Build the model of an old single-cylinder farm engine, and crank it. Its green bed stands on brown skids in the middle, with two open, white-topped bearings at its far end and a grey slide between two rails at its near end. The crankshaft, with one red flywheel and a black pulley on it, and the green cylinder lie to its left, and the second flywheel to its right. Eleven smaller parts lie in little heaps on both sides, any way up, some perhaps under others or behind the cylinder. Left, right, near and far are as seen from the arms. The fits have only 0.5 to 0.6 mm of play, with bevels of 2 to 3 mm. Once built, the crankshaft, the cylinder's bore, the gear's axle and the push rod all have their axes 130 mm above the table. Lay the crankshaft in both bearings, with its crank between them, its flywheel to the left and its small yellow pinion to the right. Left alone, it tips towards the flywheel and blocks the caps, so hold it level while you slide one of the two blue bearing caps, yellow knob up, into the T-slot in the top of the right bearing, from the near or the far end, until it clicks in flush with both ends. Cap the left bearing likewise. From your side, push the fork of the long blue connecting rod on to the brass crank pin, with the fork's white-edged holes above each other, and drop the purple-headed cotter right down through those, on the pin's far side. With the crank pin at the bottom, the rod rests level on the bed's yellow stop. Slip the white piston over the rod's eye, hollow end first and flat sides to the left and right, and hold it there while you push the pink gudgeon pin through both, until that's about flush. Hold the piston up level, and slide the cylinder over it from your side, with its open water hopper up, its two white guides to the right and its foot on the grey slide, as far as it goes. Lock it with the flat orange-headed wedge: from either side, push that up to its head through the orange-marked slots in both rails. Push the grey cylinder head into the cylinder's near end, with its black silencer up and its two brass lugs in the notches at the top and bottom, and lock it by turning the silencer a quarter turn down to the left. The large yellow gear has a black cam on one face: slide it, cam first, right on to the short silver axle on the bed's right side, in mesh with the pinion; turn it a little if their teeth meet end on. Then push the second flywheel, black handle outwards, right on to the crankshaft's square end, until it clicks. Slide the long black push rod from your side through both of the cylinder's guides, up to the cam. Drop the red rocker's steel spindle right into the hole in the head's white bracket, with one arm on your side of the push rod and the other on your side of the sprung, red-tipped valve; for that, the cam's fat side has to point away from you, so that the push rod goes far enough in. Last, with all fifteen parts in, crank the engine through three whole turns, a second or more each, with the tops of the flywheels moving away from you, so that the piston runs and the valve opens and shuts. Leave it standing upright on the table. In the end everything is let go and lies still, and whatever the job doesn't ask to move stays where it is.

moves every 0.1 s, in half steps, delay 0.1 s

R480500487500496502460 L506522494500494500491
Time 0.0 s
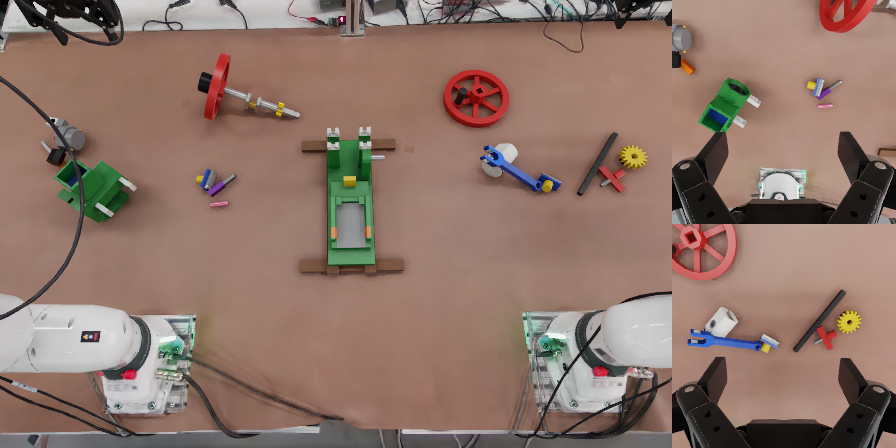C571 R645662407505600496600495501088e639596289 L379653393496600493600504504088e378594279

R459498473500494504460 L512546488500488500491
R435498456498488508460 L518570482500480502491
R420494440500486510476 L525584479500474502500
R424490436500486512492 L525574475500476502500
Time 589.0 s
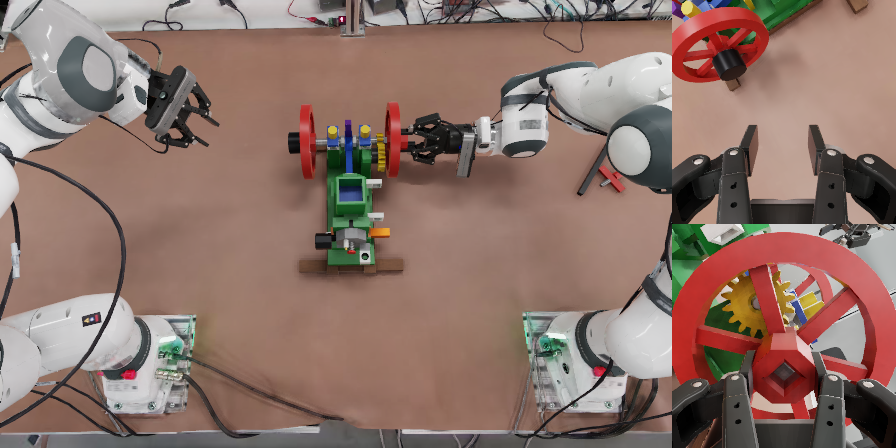C571 R531728385400502501498412547045e620625326 L427689366542591500454521414043e389593251

R480500501
R484500502
R488500502
R488500502
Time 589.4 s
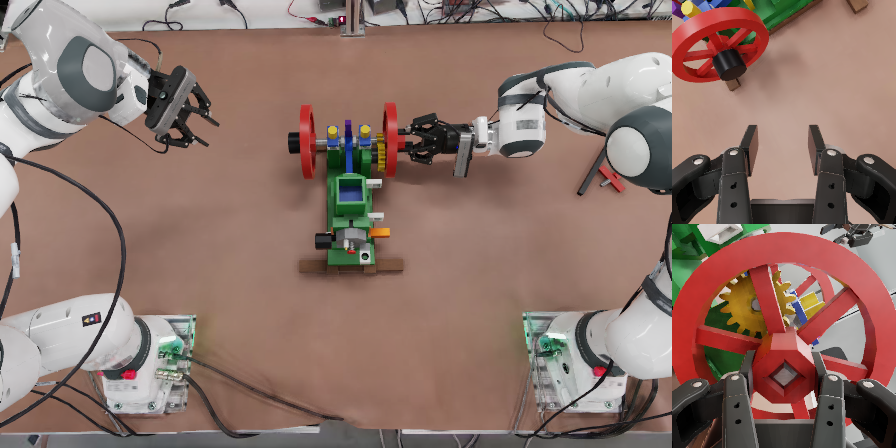C571 R530728385400503501498412547045e619625326 L427689366542591500454521414043e389593251

R488500502
R490500502
R490500502
R490500502
R490500502
R490500502
R490500502
R490500502
R490500500
R490500502502498504518
R490500500502498504518
R490500500502498504518
R490502500502498504514
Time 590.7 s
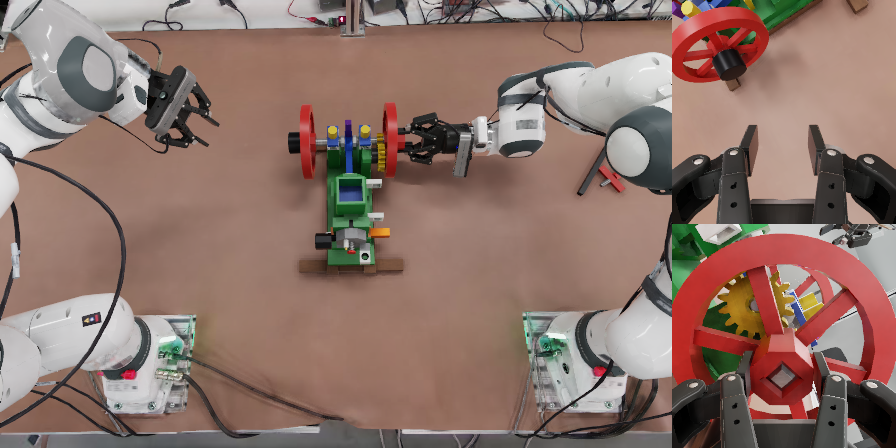C571 R528726385400500500500411546063e619625326 L427689366542591500454521414043e389593251

R502516500
R508520502
R510520504
R510520504
R510520504
R510520504
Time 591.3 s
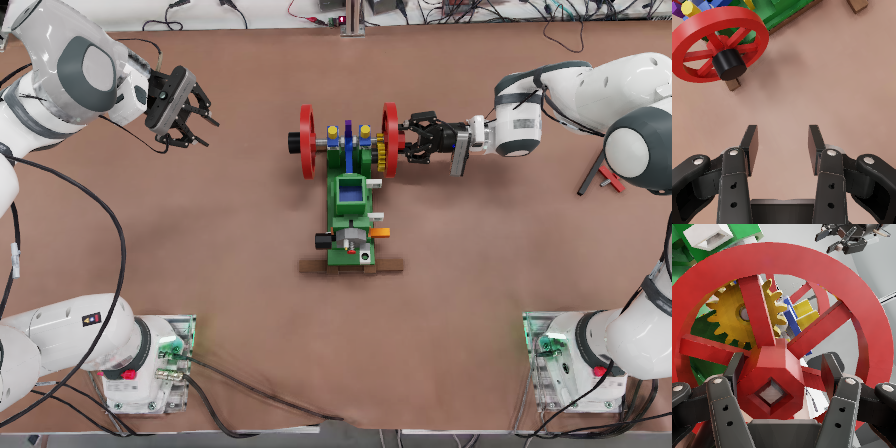C571 R527726385400500499500411546063e619625326 L427689366542591500454521414043e389593251

R510518502
R514512498500500496500
R518508496500502494500
R516506496
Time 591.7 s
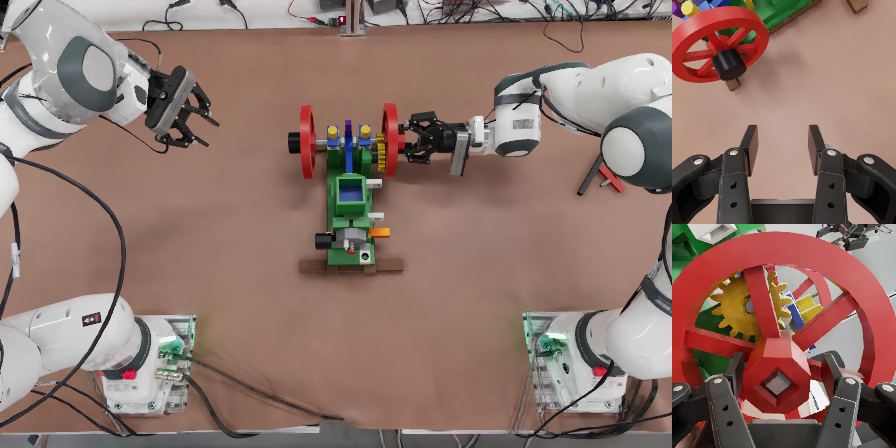C571 R528727386400500500500411546063e619626327 L427689366542591500454521414043e389593251

R514504494
R512504492
R510504492
R510504490
R510504490
R510504492
R510504492
R510504490
R510504492
R510504492
R510504490
R510504490
R522502491
R532502491
R548502491
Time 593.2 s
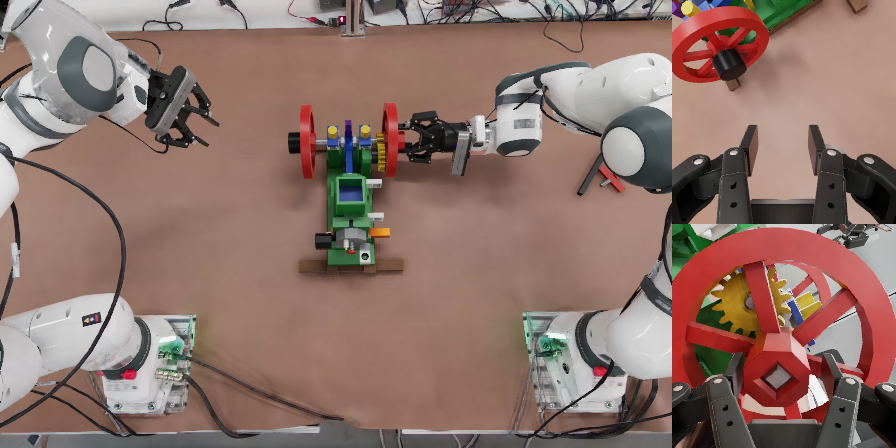C571 R529728387400500501500411546063e619626327 L427689366542591500454521414043e389593251

R562502488
R579498478504494496500
R593494470508488498500
R601484463516484498500
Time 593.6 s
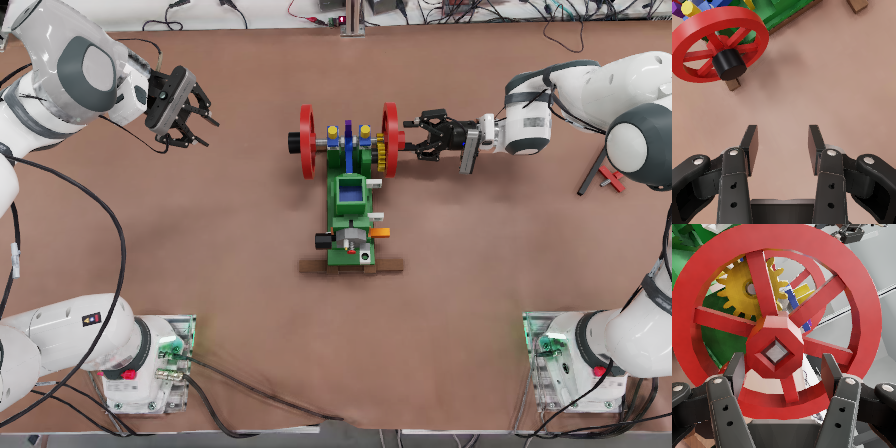C571 R537728388400500500500411546063e622626328 L427689366542591500454521414043e389593251

R605476457522482499500
R595474455524482499500
R591468448528480499500
R590464442532478499500
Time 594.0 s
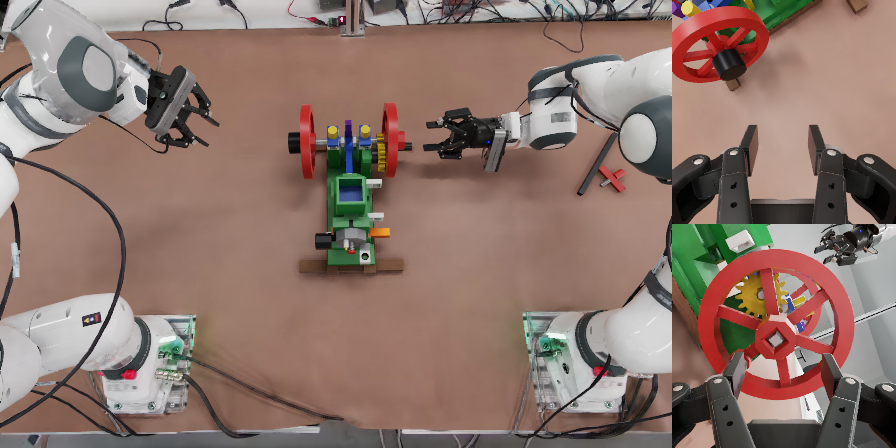C571 R553725385400498491499407536063e629626328 L427689366542591500454521414043e389593251

R578466444530480499500
R580466444534476499473
R582466442538474499473
R567472450532478499474
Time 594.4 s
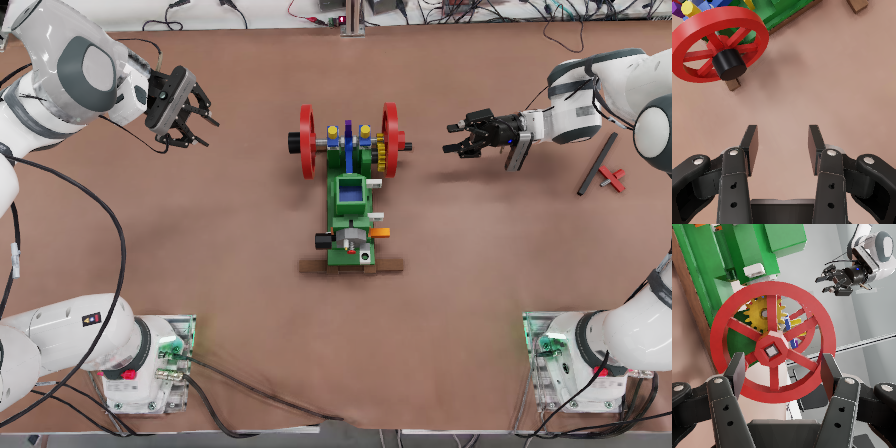C571 R563721380402498481497403523046e632624328 L427689366542591500454521414043e389593251

R571474452534476499490
R575474450540472501500
R583476446544466501500
R587478448548466503500
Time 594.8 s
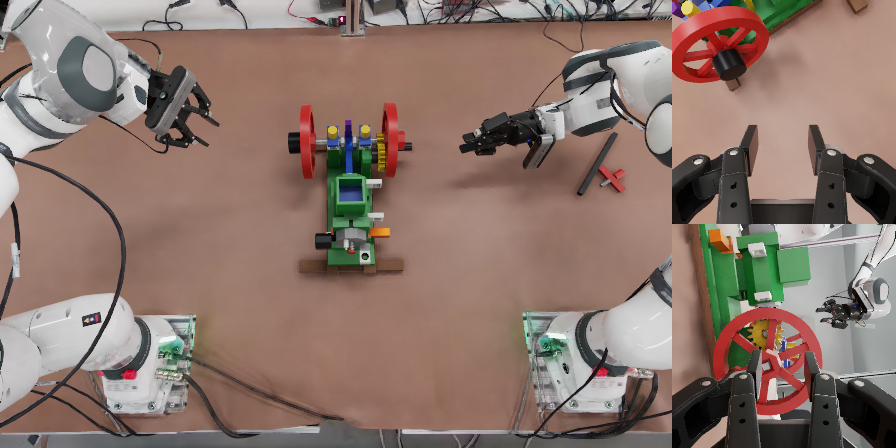C571 R573718375405500469498400506036e636623327 L427689366542591500454521414043e389593251

R589482452548464503500
R587484454548464503500
R587488456548464503500
R587492456548464503500
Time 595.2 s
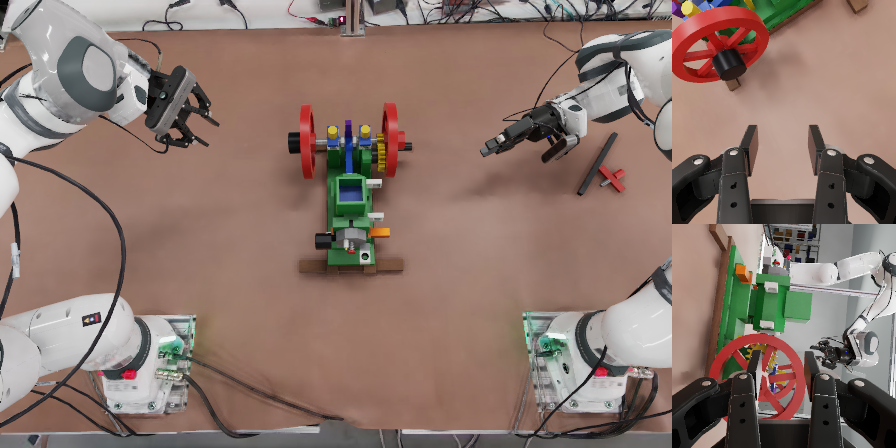C571 R585717370411506454501401484036e639623327 L427689366542591500454521414043e389593251

R591498458548464503500
R593502460548464505500
R597506465548464505500
R597510469548464505500
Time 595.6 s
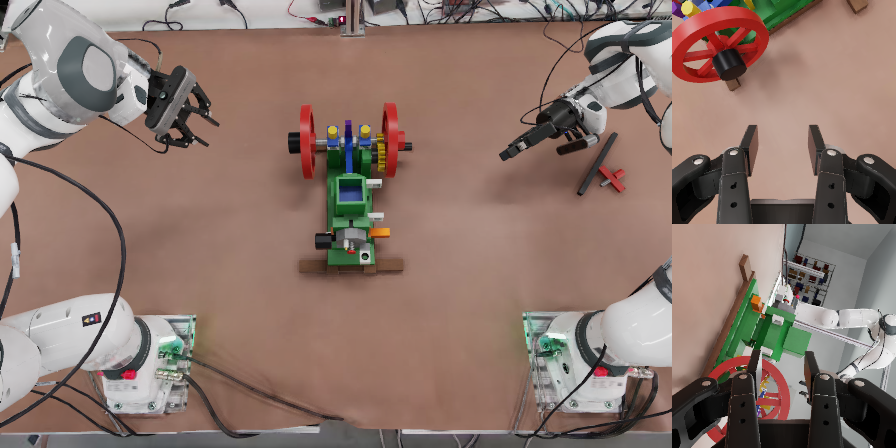C571 R598718367420516443509408463036e641623327 L427689366542591500454521414043e389593251

R599514475548464505500
R597516477548464505500
R598520483546464505500
R598524487548464505500
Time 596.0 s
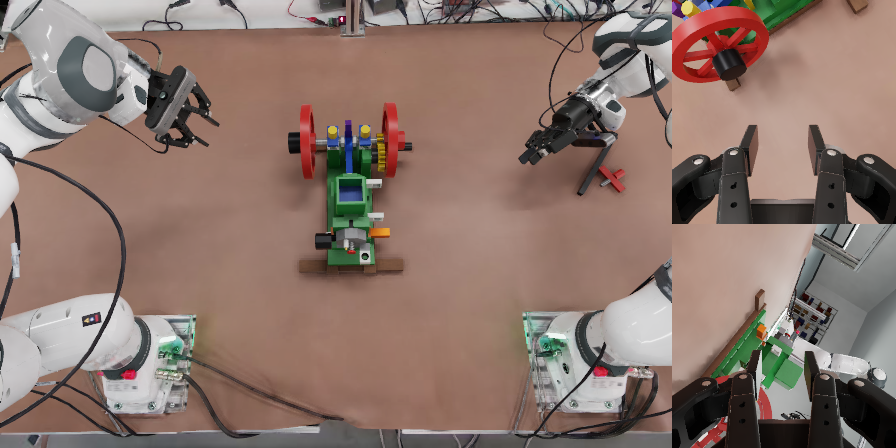C571 R611721364429526434520418446036e643623327 L427689366542591500454521414043e389593251

R594526493548464505500
R590528494548464505500
R588526496548462503500
R588526498550462503500
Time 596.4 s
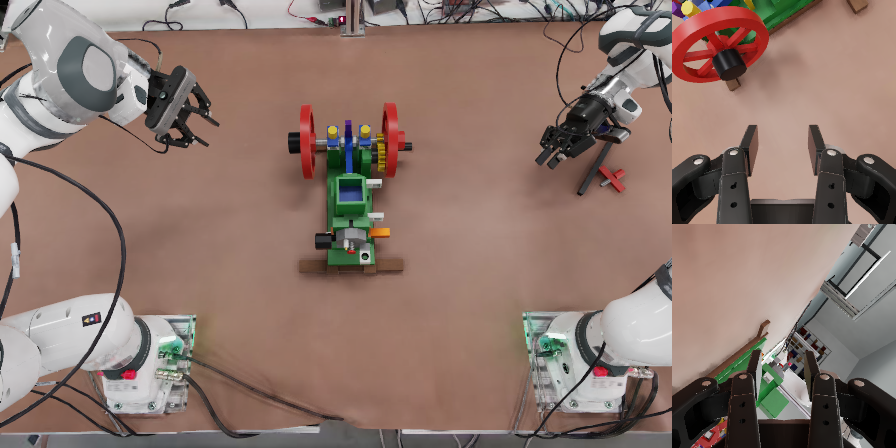C571 R624727365441541431534435432036e644622326 L427689366542591500454521414043e389593251

R586522500550462503500
R588518500550462505500
R586516500548462505500
R584516498548462505500
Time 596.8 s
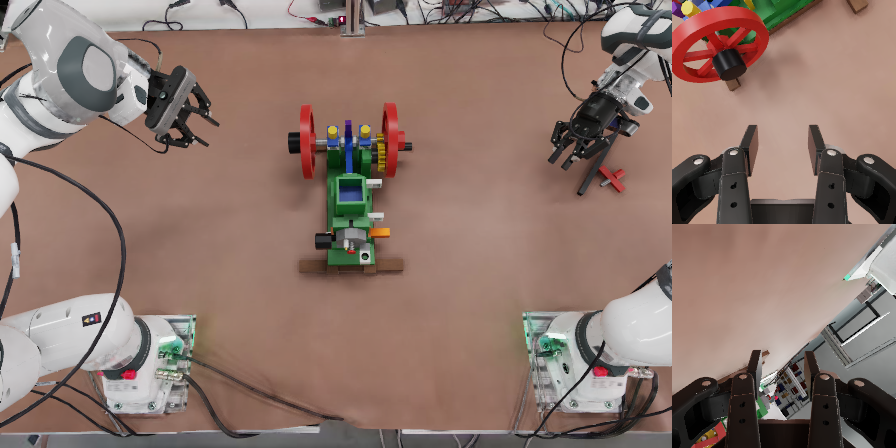C571 R634731368450553432546450427036e645621325 L427689366542591500454521414043e389593251

R584516494548462505500
R584516492548462505500
R586514490548462505500
R590514490548462505500
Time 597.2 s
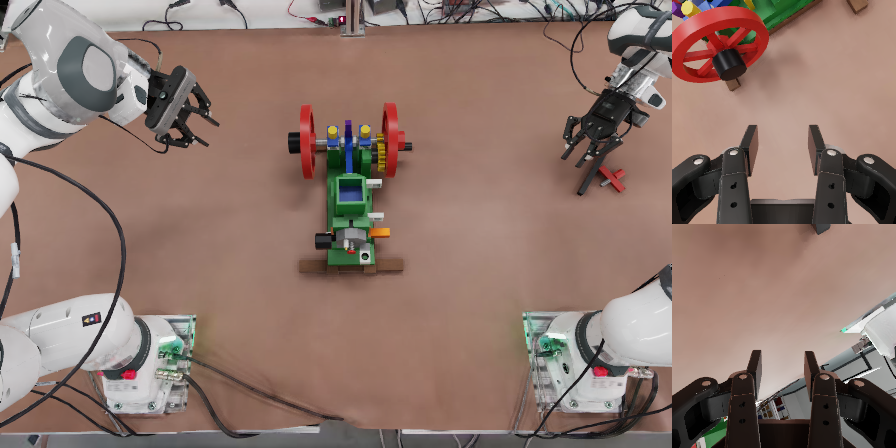C571 R645735371459567438560469426036e646618322 L427689366542591500454521414043e389593251

R594514491548462505500
R598516489546462505500
R596524487542464505500
R589528482538466503500
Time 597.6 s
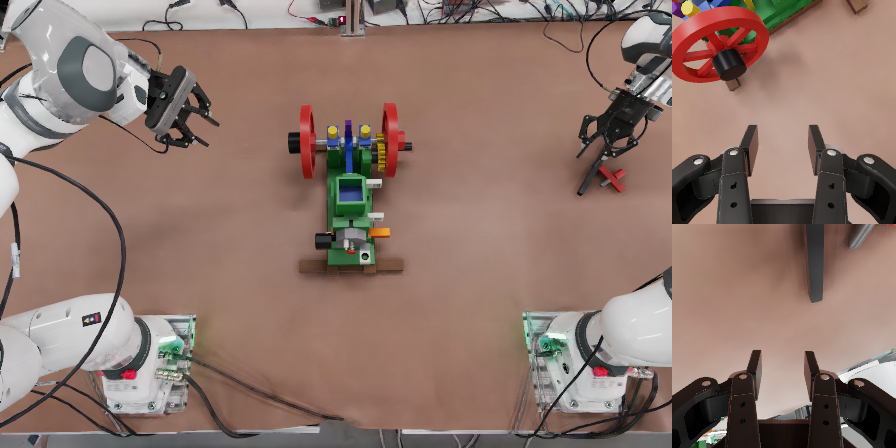C571 R658740374465578449572487432036e648615319 L427689366542591500454521414043e389593251

R573526480530472503500
R547530473522476501500
R529528471516480498500
R517528470514482498500
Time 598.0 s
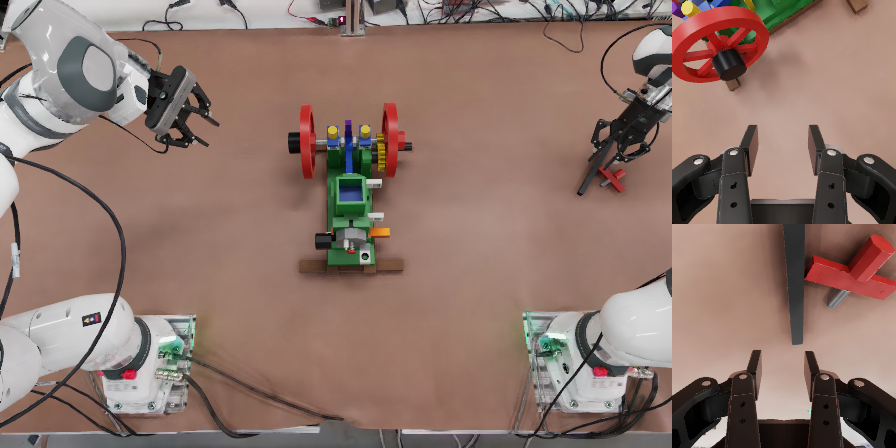C571 R666746374468583455578496437036e650614318 L427689366542591500454521414043e389593251

R511524470512484498500
R509514474510486498500
R507510476508488498500
R505508478506490498500
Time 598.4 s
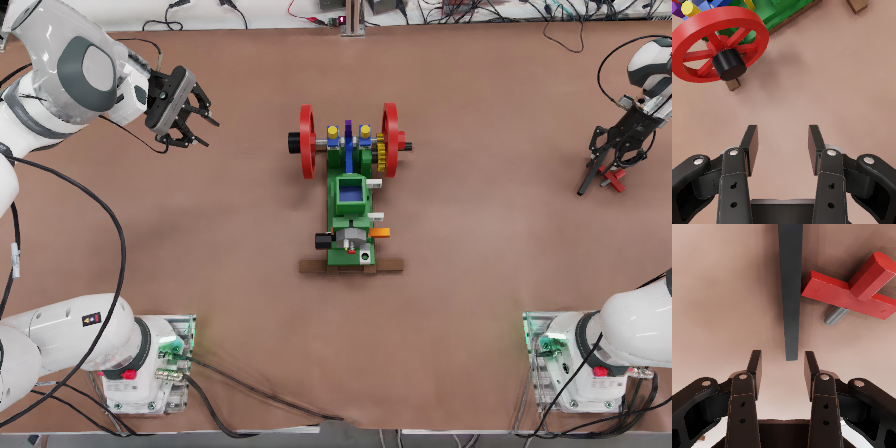C571 R666750373469585457579498439036e650614318 L427689366542591500454521414043e389593251

R505510478504490498500
R505512478504490498500
R505514478504490498500
R507512480504490498500
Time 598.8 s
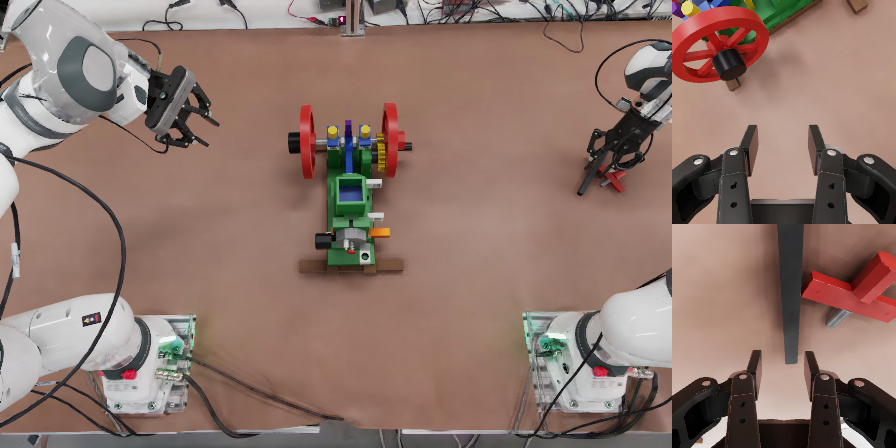C571 R665752372469585457579498439036e650614318 L427689366542591500454521414043e389593251

R506510482504490500500
R508506484504490500500
R508504486504492500500
R508504486504492498500
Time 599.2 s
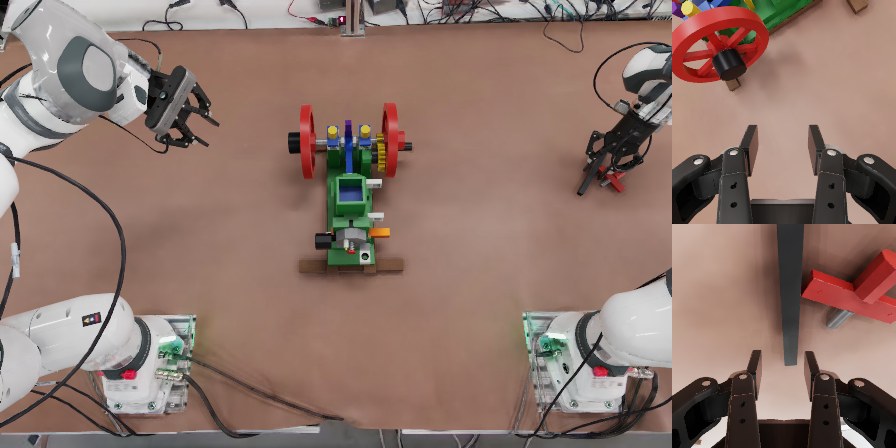C571 R665752371470585457580498440036e650614318 L427689366542591500454521414043e389593251

R508504486504492498500
R508504486504492498500
R508504486504492500500
R508504486504492500500
R508502486504492500500
R508500488504494498500
R508498490504494498500
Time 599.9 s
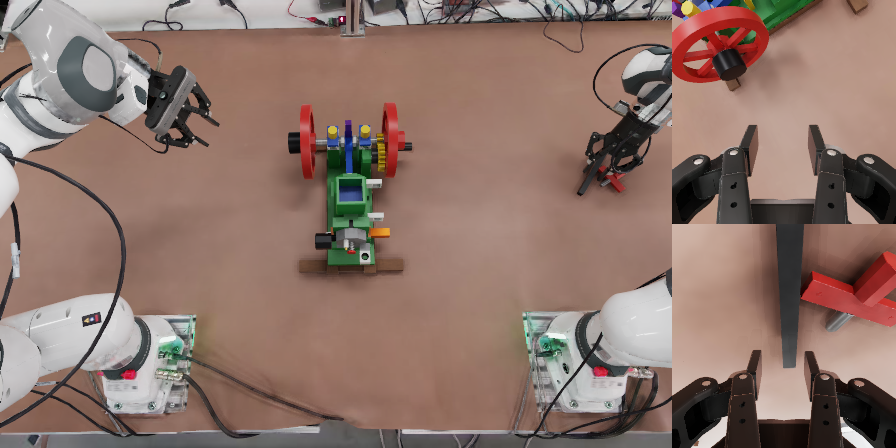C571 R665753371470585458580499440036e650614318 L427689366542591500454521414043e389593251

R506498490502494498500
R506496488502494500500
R506496488502494500500
R506496488502494500500
R506496488502494500500
R506496488502494500500
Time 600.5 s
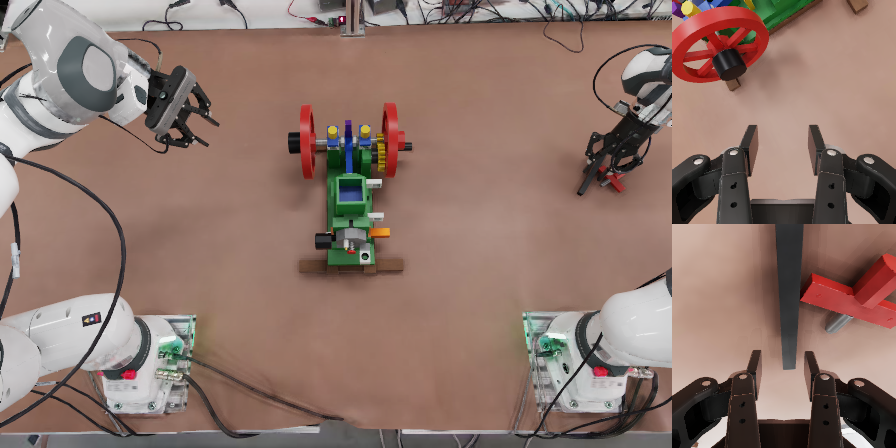C571 R666753371470585458580499441036e650614318 L427689366542591500454521414043e389593251

R506496490502494498500
R506494492
R502492494
R500492496
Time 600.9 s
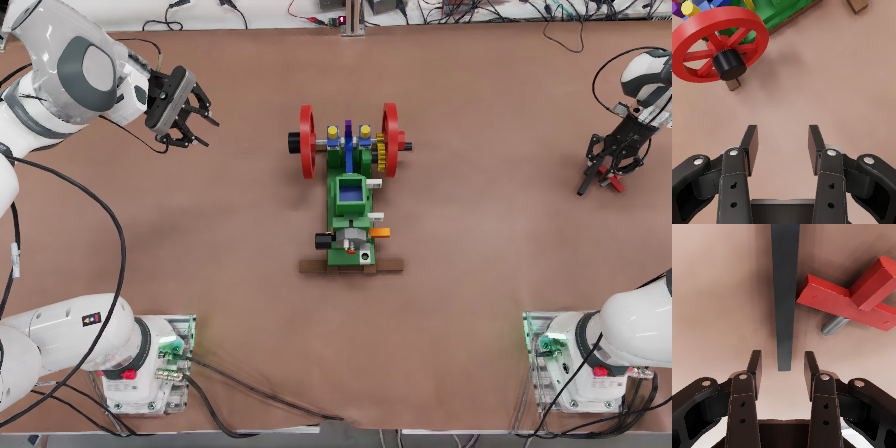C571 R666754370471586457582499442036e650614318 L427689366542591500454521414043e389593251

R500490496
R500490496
R500490496
R500490496
R500490496
R500490498
R498492498
R498496500
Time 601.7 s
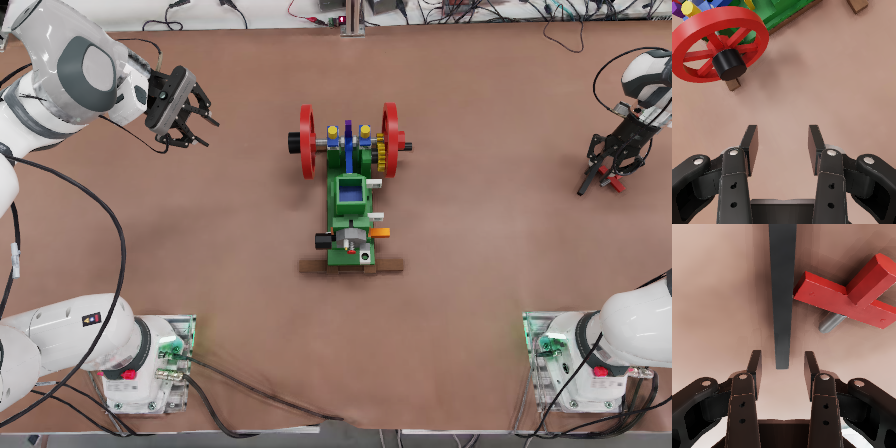C571 R667753370472586458582499443036e650613317 L427689366542591500454521414043e389593251

hold
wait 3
R498508498
R498512498
R498518496
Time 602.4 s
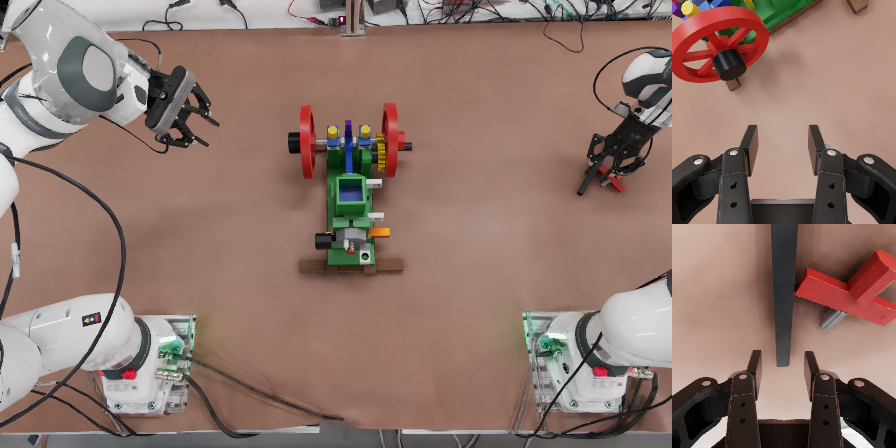C571 R666753369472586458582499443036e650613316 L427689366542591500454521414043e389593251

R498522496
R498524496
R498526498
R498524500
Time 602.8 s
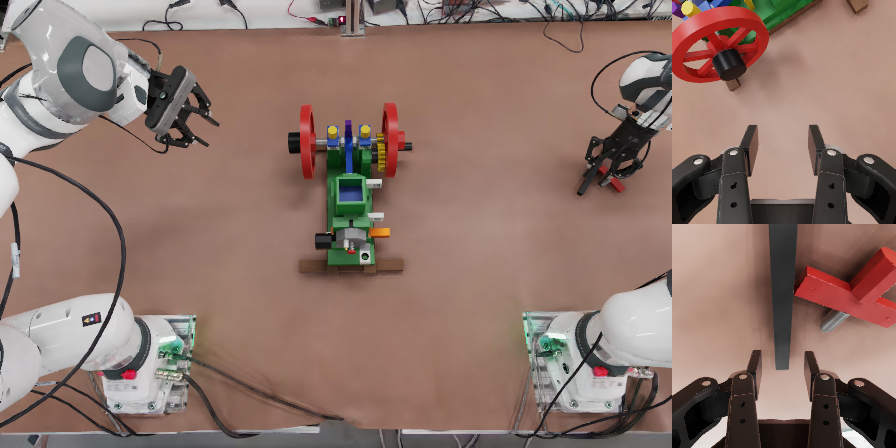C571 R666754368472586458582499443036e650613316 L427689366542591500454521414043e389593251

R498526500
R498530500
R500528502
R500526504
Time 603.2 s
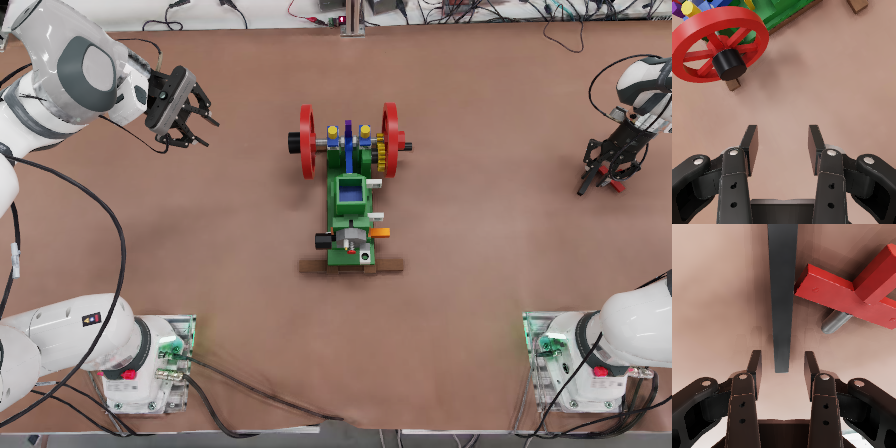C571 R665756367473587458582498443036e650613316 L427689366542591500454521414043e389593251

R502522506
R502520508
R502518508
R502516508
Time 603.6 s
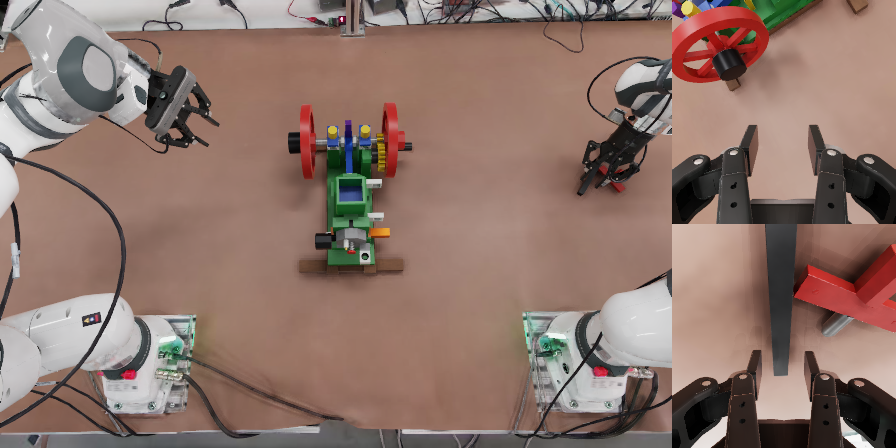C571 R665757367473586458582498443036e650613317 L427689366542591500454521414043e389593251

R500514508
R500512510
R500510510
R500508512
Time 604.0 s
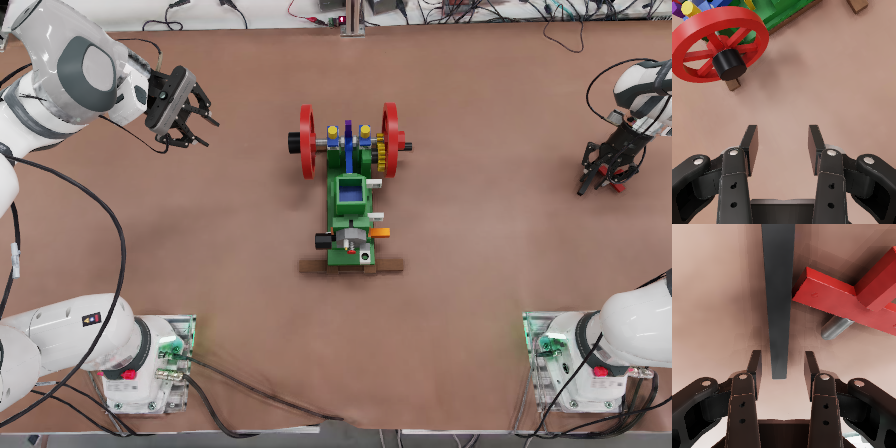C571 R665758367473586458582498443036e650614317 L427689366542591500454521414043e389593251

R500506512
R500506512
R500506512
R500506512
R500506512
R500506510
R498506508
R498502504
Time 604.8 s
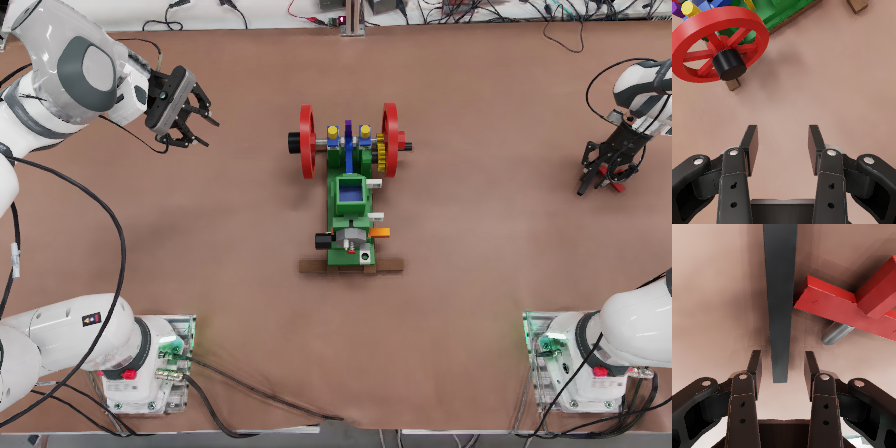C571 R666759368473586458582498443036e650614318 L427689366542591500454521414043e389593251

hold
R496496500
R496496500
R496496500
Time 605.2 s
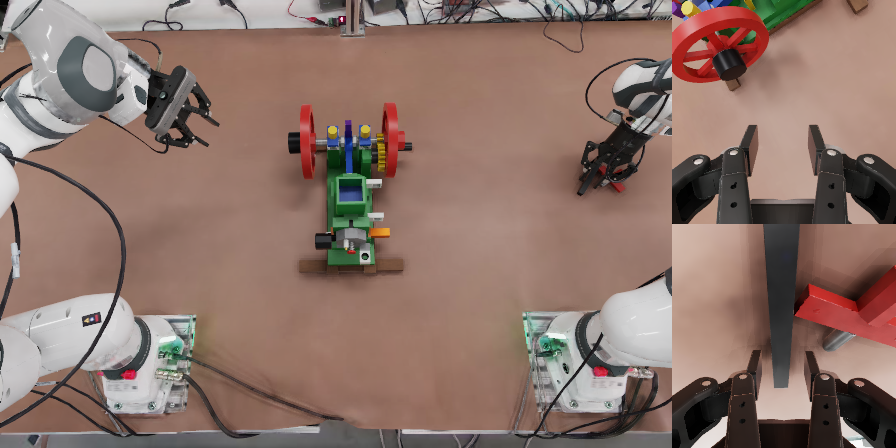C571 R666759368472586458582498443036e650615319 L427689366542591500454521414043e389593251

R496496498
R496496498
R496496498
R496496498
R496496498
R496496498498500502464
R498496498500500502464
R498496498500500502465
R500498498500500502481
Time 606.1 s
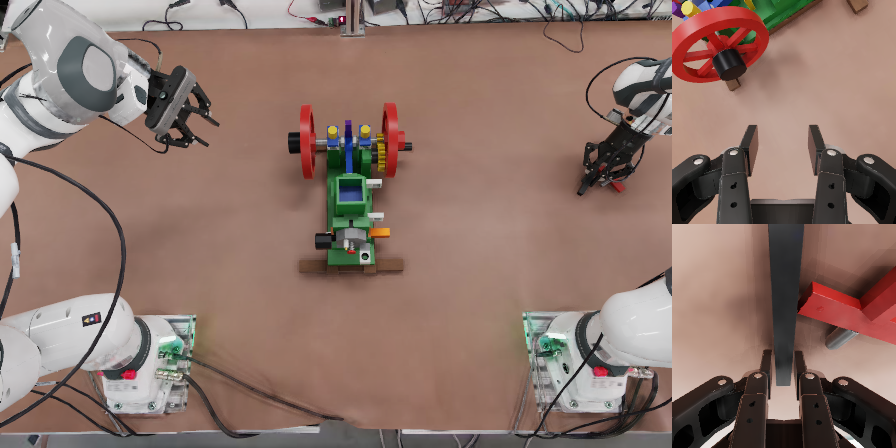C571 R665759368472586458582499443014e650615319 L427689366542591500454521414043e389593251

R500498498500500500487
R500498498500500500487
R500498498500500500487
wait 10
R500488498
R500476498
R500460498
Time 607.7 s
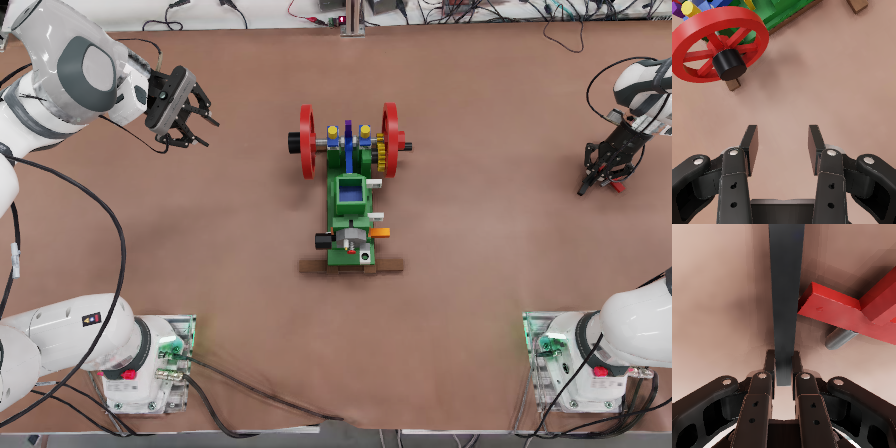C571 R665758368471586458582499443014e650614318 L427689366542591500454521414043e389593251

R500444498
R500422498500500502490
R502408496502498504490
R501388480502494508490
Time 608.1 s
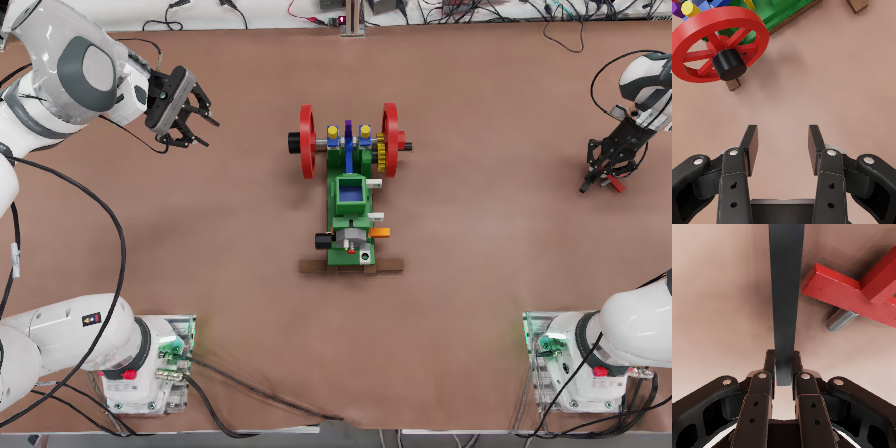C571 R664751369469585457582501443014e650612315 L427689366542591500454521414043e389593251

R499374466502492510490
R480380431502488514490
R465392403504486516490
R449426389504486518490
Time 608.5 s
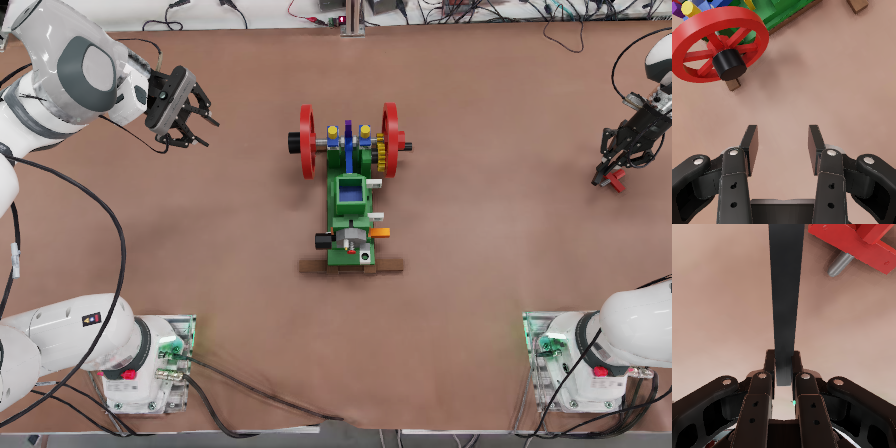C571 R661735364463582456584509446014e649605306 L427689366542591500454521414043e389593251

R439454386504486518490
R435474394504486518490
R450486425504490512490
R444492436504492514490
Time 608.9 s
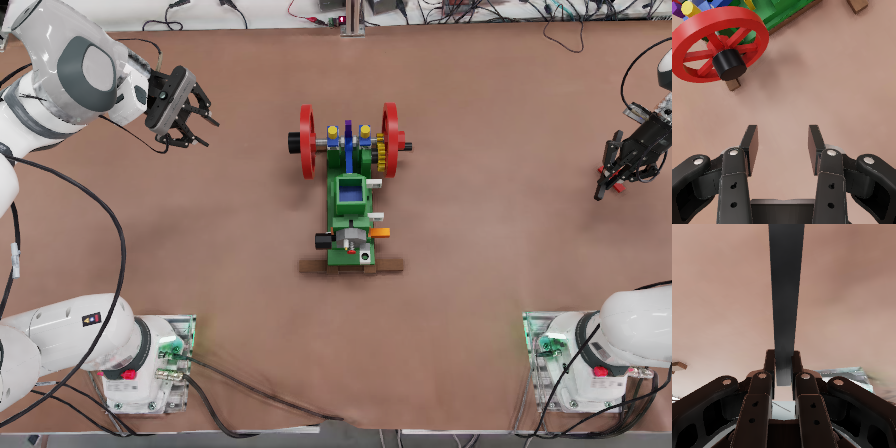C571 R654729350458578453586518453014e648600296 L427689366542591500454521414043e389593251

R436494440506492518490
R426494436505490520490
R418494434505488524490
R412494434505488526490
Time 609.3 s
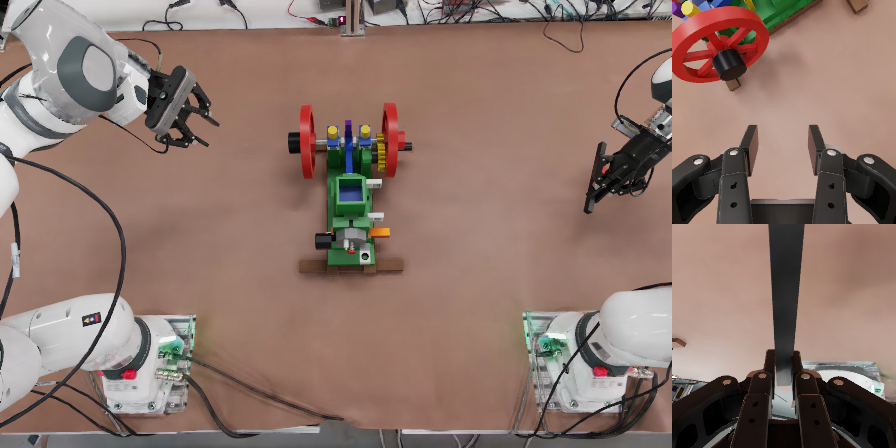C571 R644730342452573451586528457014e647598292 L427689366542591500454521414043e389593251

R410492436507488528490
R435492450506492518490
R433492452506490518490
R427492454505490520490
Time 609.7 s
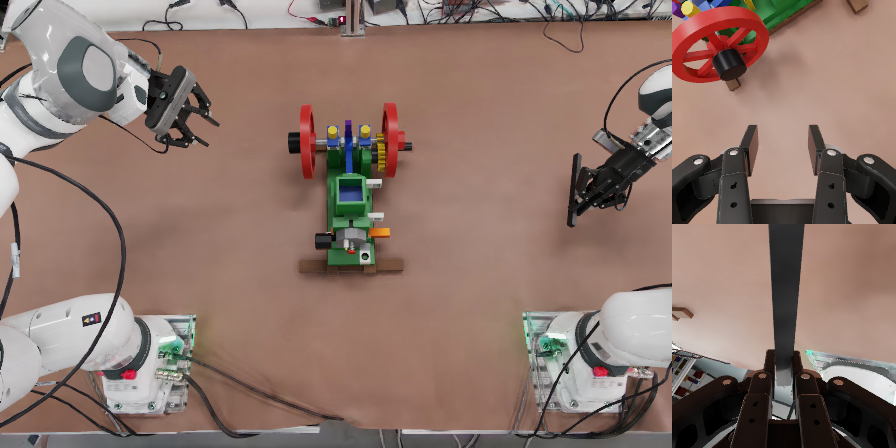C571 R634730335445567449584540462014e646597290 L427689366542591500454521414043e389593251

R415492450507490524490
R407492448507488526490
R405492445507488528490
R409490448505490526490
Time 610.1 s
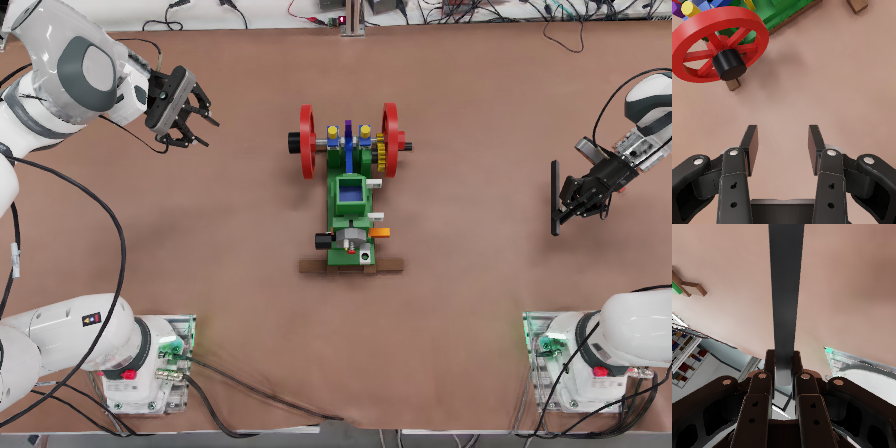C571 R621730329439559447578553468014e644597290 L427689366542591500454521414043e389593251

R411490450505490526490
R411490452507490526490
R411492452507490526490
R409492452505492526490
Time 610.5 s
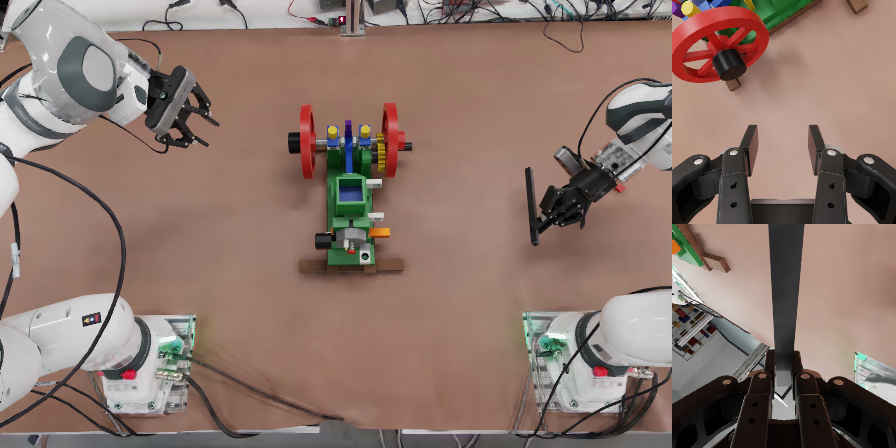C571 R605728323432549446569567474014e642597290 L427689366542591500454521414043e389593251

R409492452505492524490
R409494452505492524490
R435498460504494516490
R435498460502494516490
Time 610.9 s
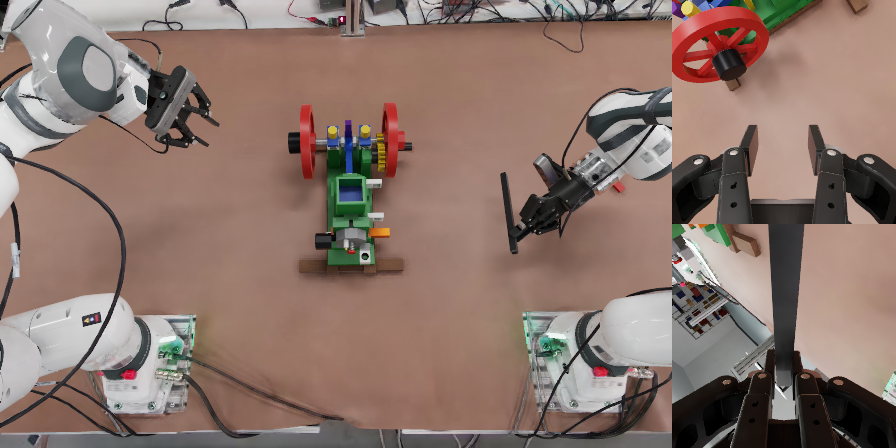C571 R594727318428542444562576478014e640597290 L427689366542591500454521414043e389593251

R431498460502496518490
R419498456503494522490
R435504458502494516490
R433504456502494516490
